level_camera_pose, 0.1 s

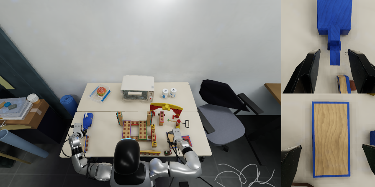R 254 976 343, -5 87 50, 99 0 10, 79. L -442 971 415, -3 71 70, 100 0 4, 37. Camera 1030, 0 78 63, 100 -1 0
R564744336495587550599500510079 L389743354497571570600500504037

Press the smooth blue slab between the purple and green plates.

R564746336495587549599500510080
